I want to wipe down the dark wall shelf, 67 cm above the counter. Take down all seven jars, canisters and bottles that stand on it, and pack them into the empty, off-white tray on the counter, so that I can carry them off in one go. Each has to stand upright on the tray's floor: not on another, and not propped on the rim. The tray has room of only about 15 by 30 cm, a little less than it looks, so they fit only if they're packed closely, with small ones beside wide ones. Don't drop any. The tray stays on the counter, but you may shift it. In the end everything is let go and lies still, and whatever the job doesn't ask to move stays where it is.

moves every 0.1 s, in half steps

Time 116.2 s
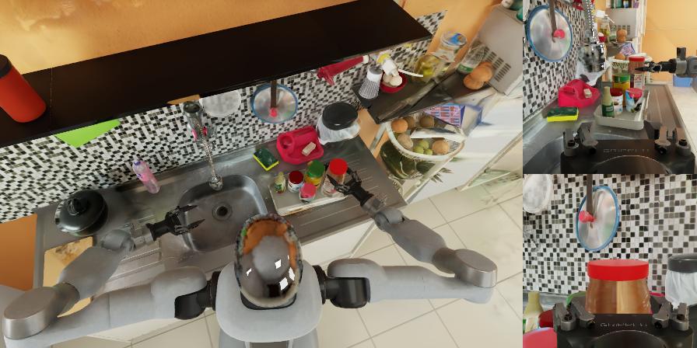C557 R569768427440501580580500560079e640715298 L436758372584521550551500414067e366682265

R502500500500502500511 L474456489500496498505
R498500500500500500509 L466442487502492499512
L467440485502490499509
L465438483502490499506e538486437
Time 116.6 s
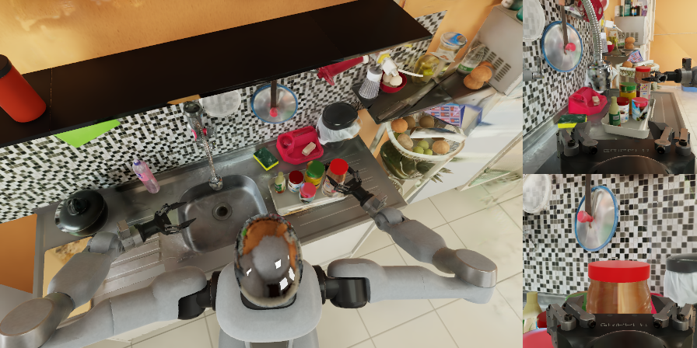C557 R569768427440501580580500560089e640715298 L429747369581520555556500417078e373675257

L480464489e520508453
L479460493502494499509
L472448487501492496509
L462438486503488497507
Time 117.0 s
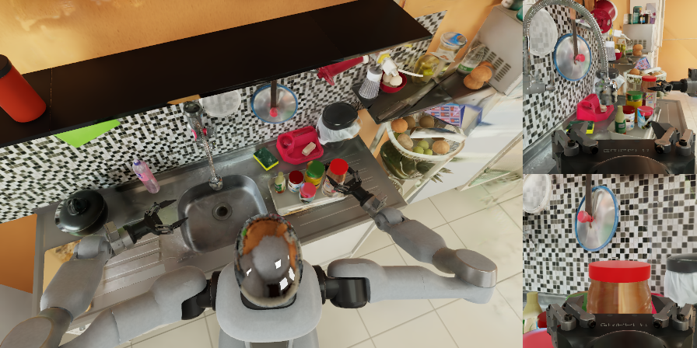C557 R569768427440501580580500560089e640714298 L424737367578517560561500420086e379674248

L475460492502492499500
R504486493 L475460492502492499509
R508472485 L470446488503490497509e535496459
R511464482 L462436488503488497507e542494455
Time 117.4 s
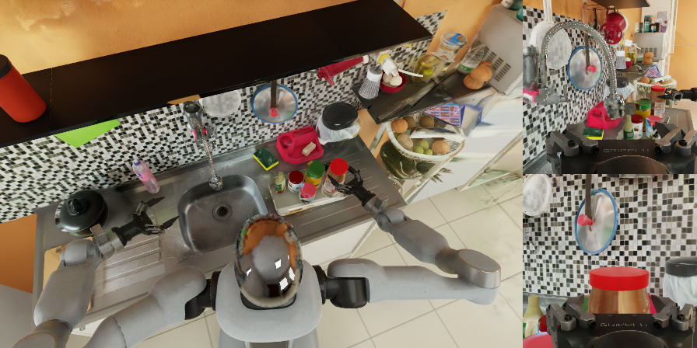C557 R570764425440501580580500560089e640710297 L418727364574515565566499425095e386672240

R505476487 L475458494502492499500
R514452477 L466444487502490499506
R526422461 L452416478503486497506
R532408452495496495500 L441400473504482499505
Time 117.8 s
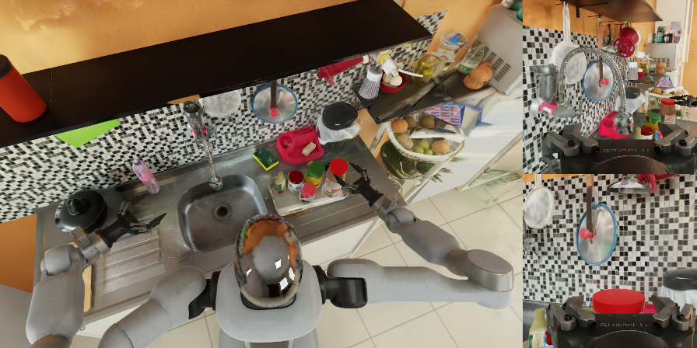C557 R574753419440502580580501560089e638697291 L410713361569512571572499431101e395670233

R527414449490492489500 L444402468504480499500
R518442461489492487500e469428443 L453416474504482501500
R509468471489494487500e479462453 L459432482504486501500e537512468
R504480476490494491500 L462438486504488501500e523520473
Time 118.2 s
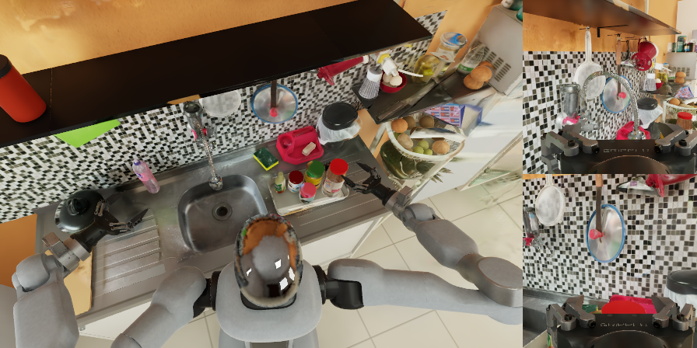C557 R577744412436514576576500564089e633682282 L401697356560510579580500439101e406669226

R503482486495496495500 L474456489504492501500
R501488488495498495500 L473454493502492500500
R500490484493498494500 L466446496502490499500
R500486482495498495500 L458436496504486501500e512514486
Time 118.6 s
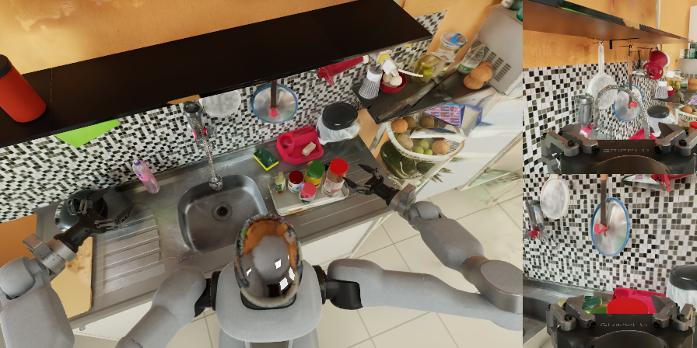C557 R578742408436520574575500566089e630678279 L394687355555509583584500445101e410670224

R500490490 L472458497502492500500e501522486
R499494496 L471456499502492500500
L465448501502490500500
L456436503502488500500
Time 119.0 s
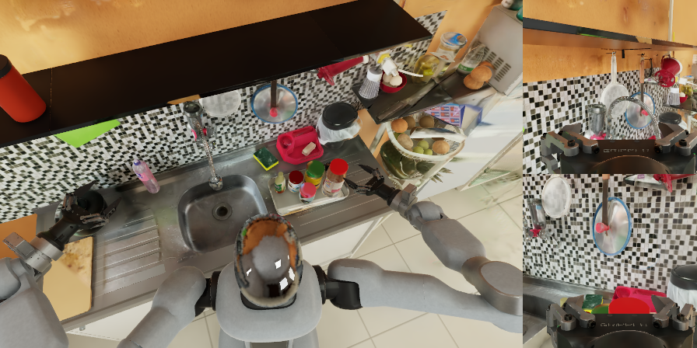C557 R578742407436521574575499566089e629676278 L388677355549507587587501451101e410671222

L468456502502492500500e493512496
L468458504502490500500e489518495
L464448505502490499500
L457436506504488499500
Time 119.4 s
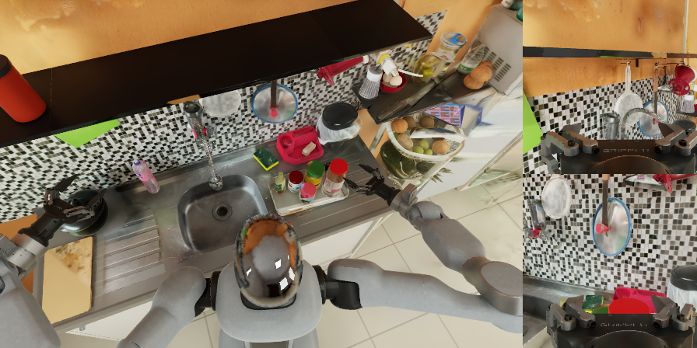C557 R578741407435521574575499566089e629676278 L381667356543506590590501457101e409672222

L468458504502492500500
L469460507502492500500
L462448511502490500500e481500510
L454438511502490500500e479500511
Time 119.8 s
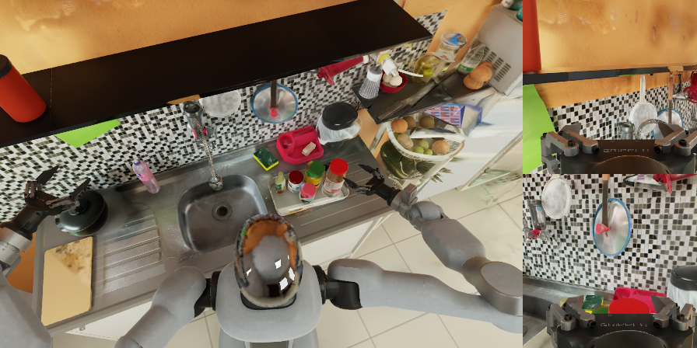C557 R578741407435521574575499566089e629676278 L374658357537505593593501463101e408670224

L470458505502494500500
L467458508502492499500
L462450513502490499500
L455438514502488500500
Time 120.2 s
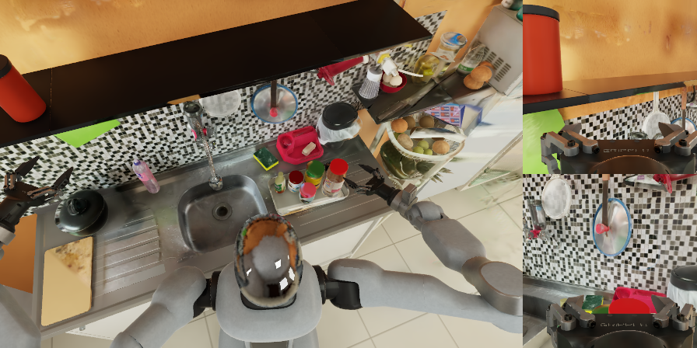C557 R578741407435521574575499566089e629676278 L367649359531504595595501469101e406668227

L469458509502492500500
L469458509502494500500e482496514
L461452515500492498500e479492519
L455438516502488499500
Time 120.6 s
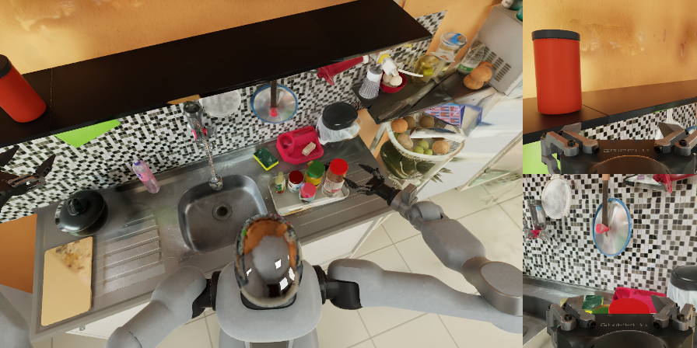C557 R578741407435521574575499566089e629676278 L360639361525503597597501475101e403665231

L469456509502492500500
L468460511502492500500
L461452517502492499500
L456440520502490499500
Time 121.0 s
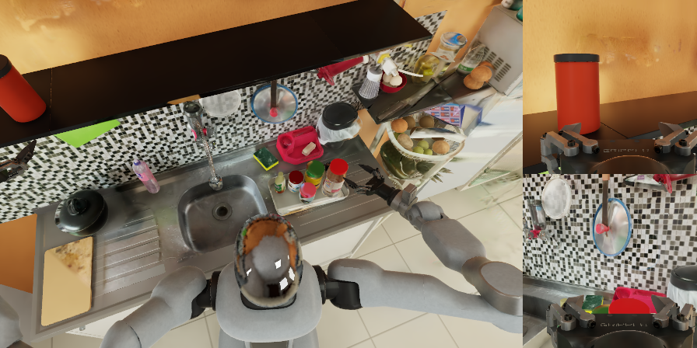C557 R578741407435521574575500566089e629676278 L353630364519502598598500481101e402661236

L468458513502492500500
L470458513502492500500
L467458518502492499500e501468537
L467456518502492500500e502464540
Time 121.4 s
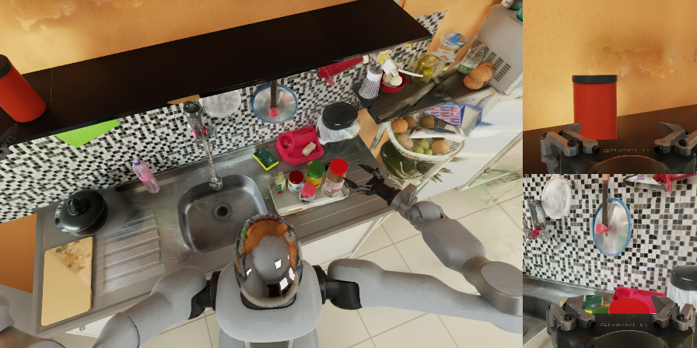C557 R578741407435521574575500566089e629676278 L346621368514501599599500486101e401656242

L470466513500492500500
L482476506
L489482512
L488484516500498500500
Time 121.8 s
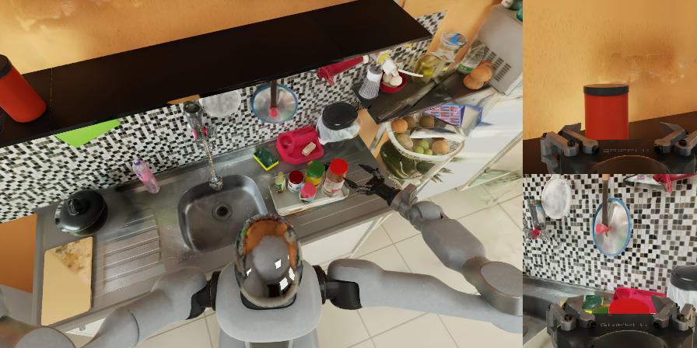C557 R578741407435521574575500566089e629676278 L343617370511501599599500489101e401652246

L490486516e505482522
L491486510e510482519
L492492508500496500500
L492492506
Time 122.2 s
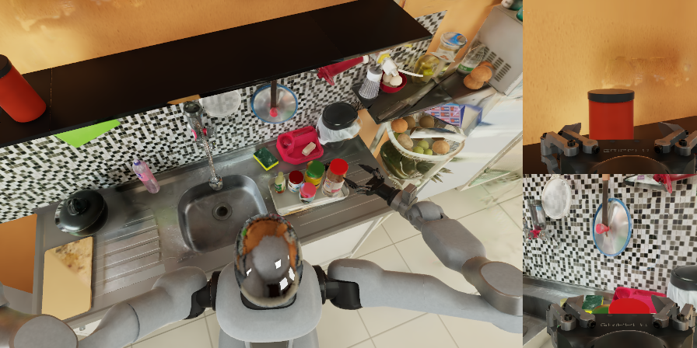C557 R578741407435521574575500566089e629676278 L341615372509500600600500491101e401650250

L494494507
L494494507
L496492507e507488514
L499494506e509486513
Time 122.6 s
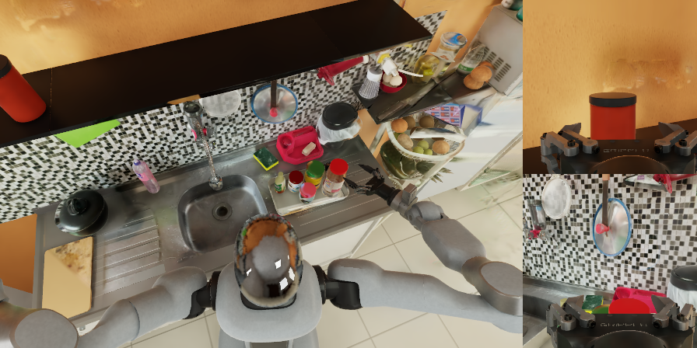C557 R578741407435521574575500566089e629676278 L340613373509500600600500491101e401648252

L495500503
hold
hold
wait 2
L502500525
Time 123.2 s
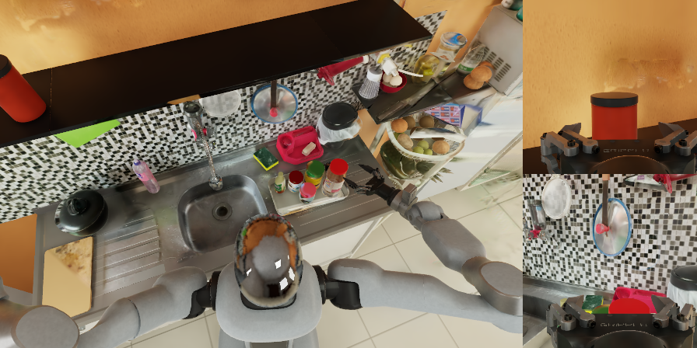C557 R578741407435521574575500566089e629676278 L340613374509500600600500491101e402647253

L502498550
L506500565
L504502567
L506500567
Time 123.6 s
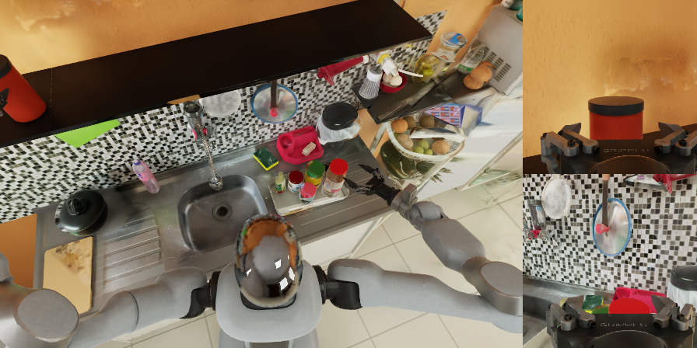C557 R578741407435521574575500566089e629676278 L341613386509500600600500491101e400645259

L504502565
L504500542
L502500533
L502498532
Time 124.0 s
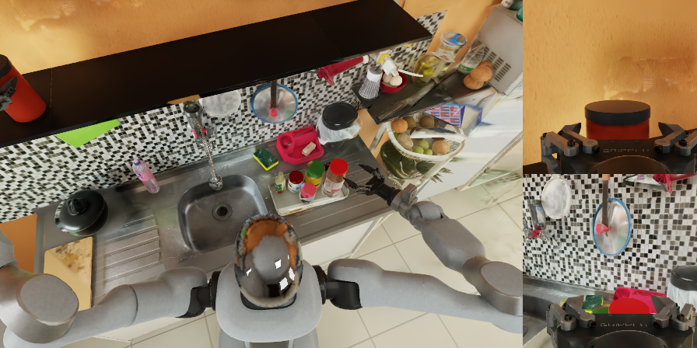C557 R578741407435521574575500566089e629676278 L341613395509500600600500491101e399644265

L504502532
L502500517500498500465
L500498506502498500465
L502498500500500500473
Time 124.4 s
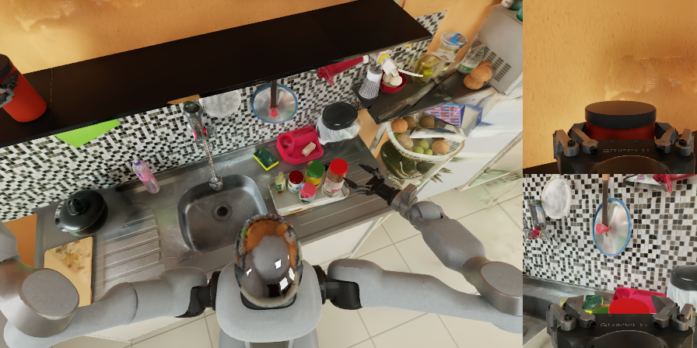C557 R578741407435521574575500566089e629676278 L341613398508500600600500492083e398643267

L502500500500502500484
L502498500500500500484
L500498500500500500484
L500490500
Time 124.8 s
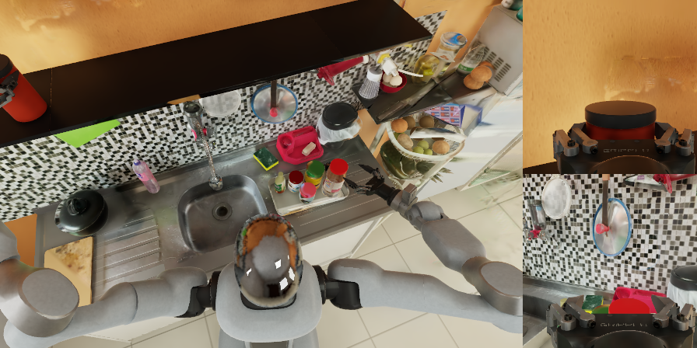C557 R578741407435521574575500566089e629676278 L341613398508501600600500492083e398643267

L502482500
L502468499
L500460498
L500468498
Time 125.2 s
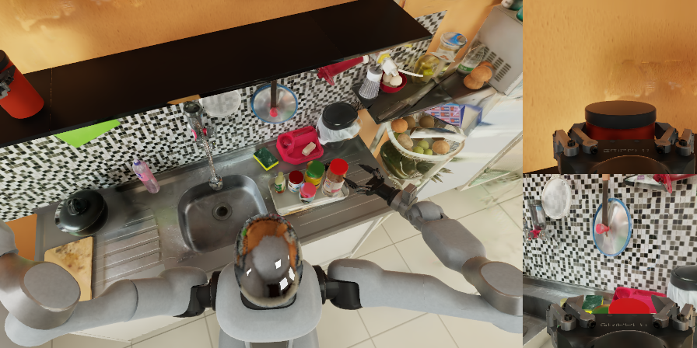C557 R578741407435521574575500566089e629676278 L341609399508502600600500492083e398643269

L501482496
L502492499
L502494499
L502494499
L502492499
L502494499
L500496498
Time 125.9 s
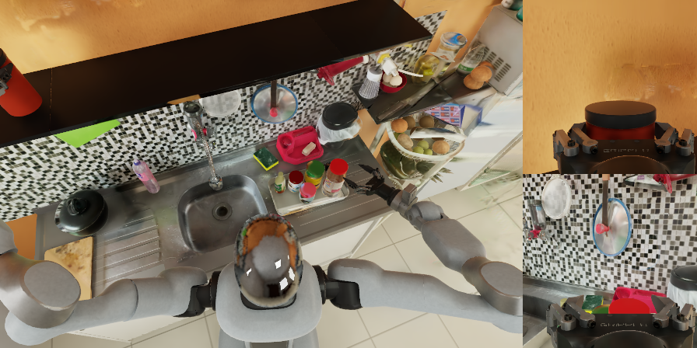C557 R578741407435521574575500566089e629676278 L342608398508501600600500492083e399642269

hold
hold
L518490476
L536484453502502499490
L537482451
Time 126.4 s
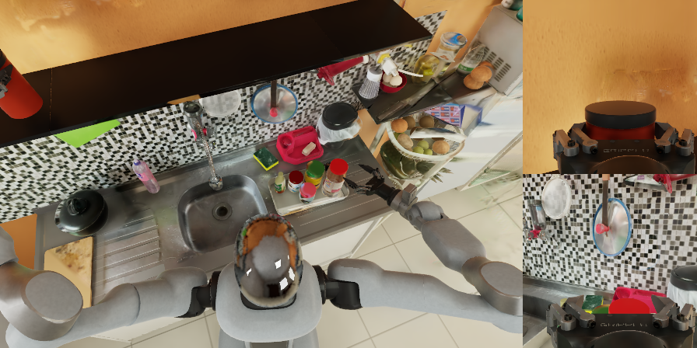C557 R578741407435521574575500566089e629676278 L346605392509499600600500491083e402642264

L540494463500504498490
L552500466
L559496461500504500490
L559498463500504498490
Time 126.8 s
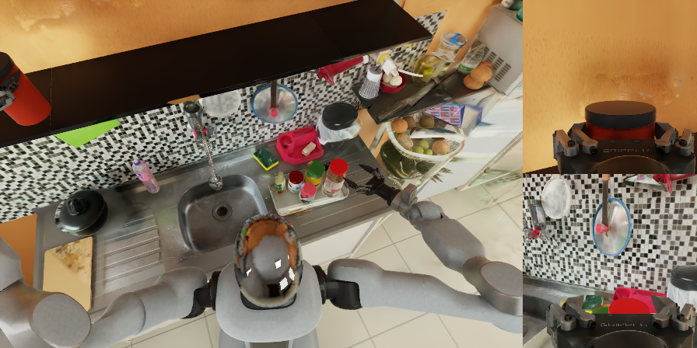C557 R578741407435521574575500566089e629676278 L357603385512498599599500488083e408643255

L558504467500506498490
L562506468500506498490
L564508468500506498490e544502464
L565512471500506498490e542504463
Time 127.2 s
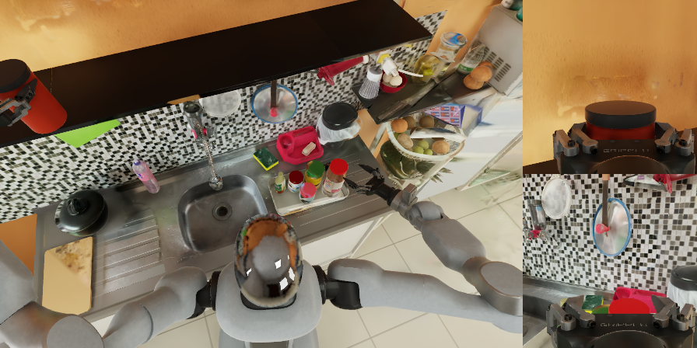C557 R578741407435521574575500566089e629676278 L369603378516497599599499484083e415644247

L563516472498506500490
L562520474498508500490
L568520476498510500490
L565528479498510500490
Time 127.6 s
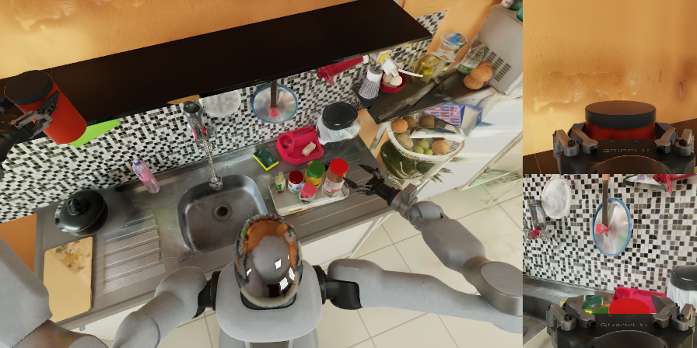C557 R578741407435521574575500566089e629676278 L382606372522497598598499478083e421647240

L565530479498510500490e508530459
L565536481498510500490e502534457
L562538483498510500490
L559548488496510501490
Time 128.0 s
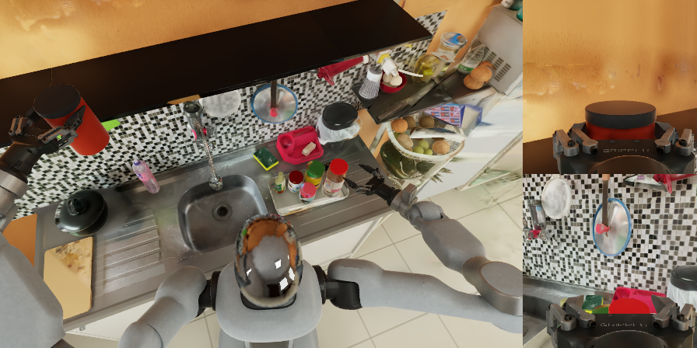C557 R578741407435521574575500566089e629676278 L395612368529498596596499471083e423653232

L559548488496512501490
L558550490496514501490e489534470
L554552491498512501490e483538471
L553554493498512501490
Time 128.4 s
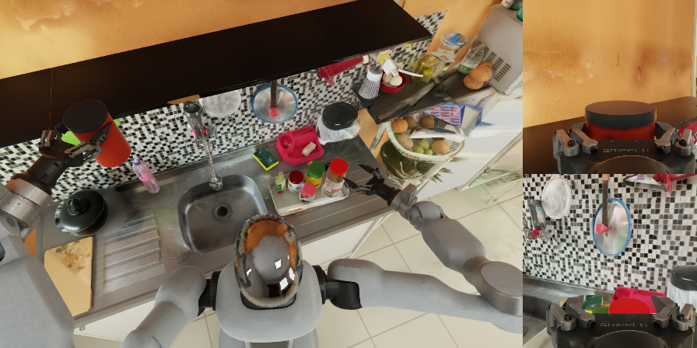C557 R578741407435521574575500566089e629676278 L406621365537499593593499463083e422659227

L553558495496514501490
L552560497496514501490
L550558498498514501490
L550560498498514501490e469536484
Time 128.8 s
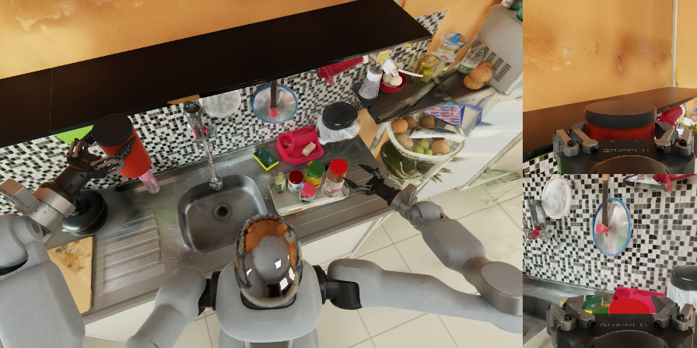C557 R578741407435521574575500566089e629676278 L416631364545501589589500455083e421663223

L548562498498516501490e465536485
L550562498498516501490
L548562499498516501490
L547564501498516500490
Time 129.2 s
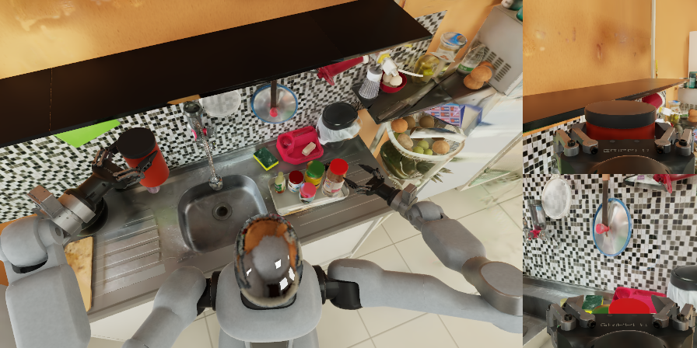C557 R578741407435521574575500566089e629676278 L426642364555502584584501445083e416669221

L547562501498516500490
L547564501498516500490e463526499
L547562501498516500490e458528502
L547562501498518500490
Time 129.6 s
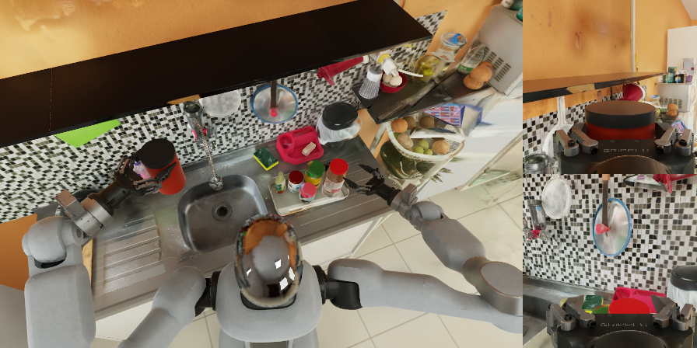C557 R578741407435521574575500566089e629676278 L436653364564503577577501436083e409674221

L547560501500518500490
L547560503500518498490
L549560502500518498490
L550562504499518498490
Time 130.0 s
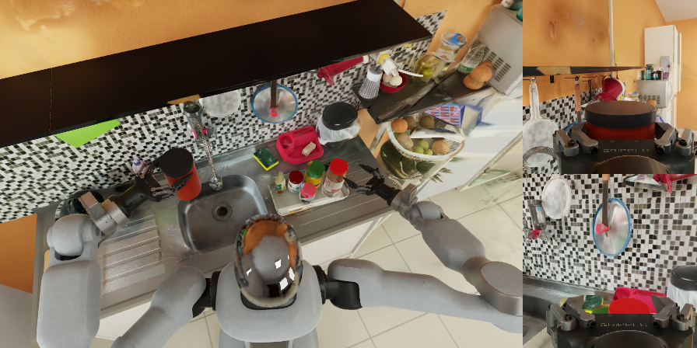C557 R578741407435521574575500566089e629676278 L445664364573501569568502427083e402676224

L550560504499520496490
L550562504501520496490
L550560504501518496490
L550560504499518496490
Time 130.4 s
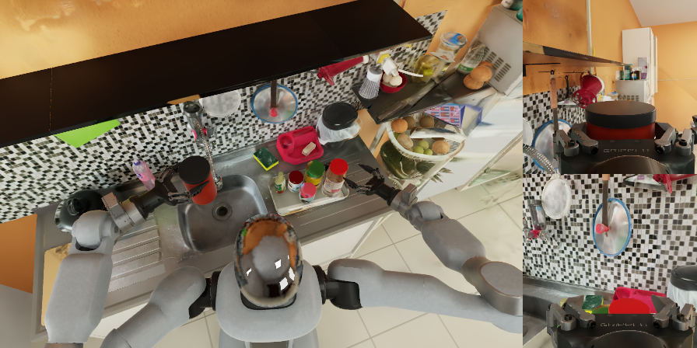C557 R578741407435521574575500566089e629676278 L455675365581498558558502419083e392677231

L550560504499518496490
L550558506501518496490
L552556505501518496490
L552556507499518496490
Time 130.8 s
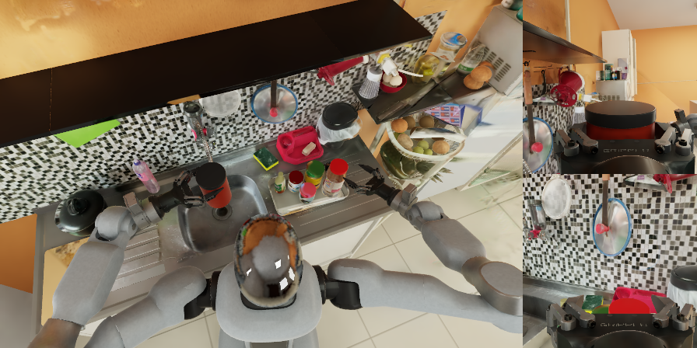C557 R578741407435521574575500566089e629676278 L465686366588496548548502412083e381678242

L552556507500516494490
L551554509500516494490
L554554507499516496490
L553552509501512496490
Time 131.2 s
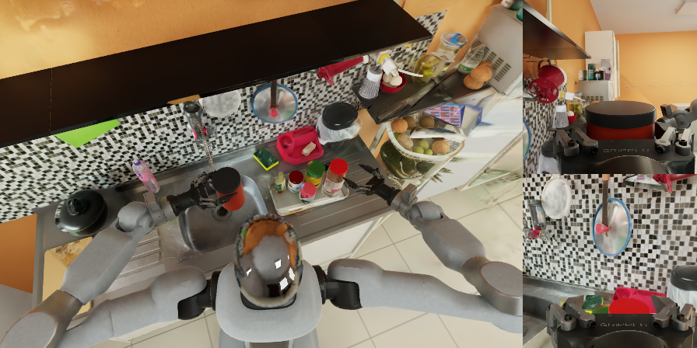C557 R578741407435520574575500566089e629676278 L474696369592493539539502408083e369682258

L551552509501512494490
L553552509500510494490
L550550513499508496490
L550546513499506496490
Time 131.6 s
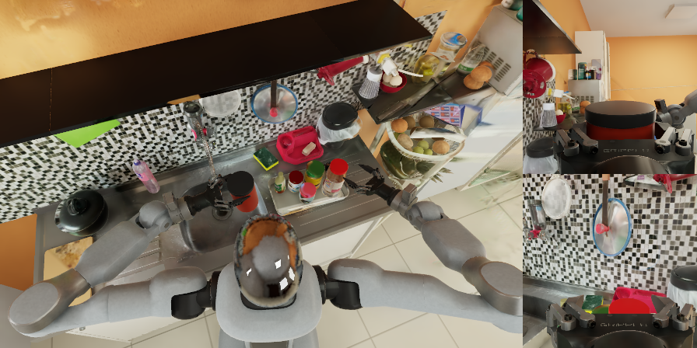C557 R578741407435520574575500566089e629676278 L484707372594490534534502406083e360694275

L551546517
L551546519
L549544520500498498490
L546544524500492498490
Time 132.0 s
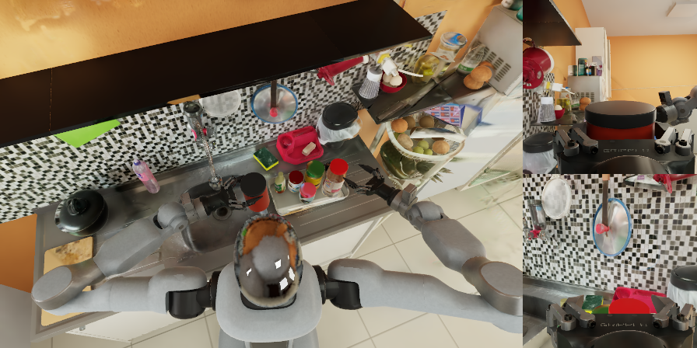C557 R578741407435520574575500566089e629676278 L494717377593489535536501407083e356714290

L548544524500490498490
L550544523498488500490
L548542524498486501490
L547542526498484501490e529612542
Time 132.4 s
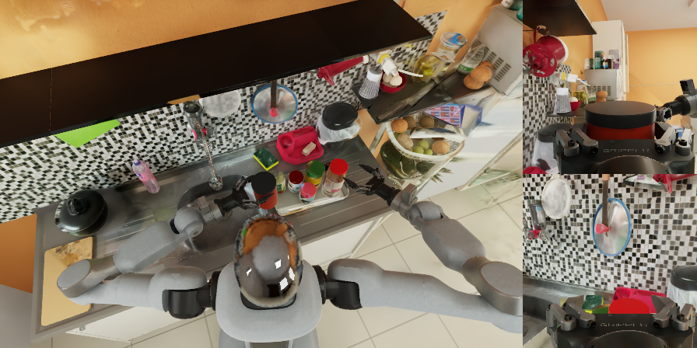C557 R578741407435520574575500566089e629676278 L502727385588491546546501411083e359734300

L547540528498484501490e539616543
L546536530498482501490
L544536532498480501490
L546534532498480501490
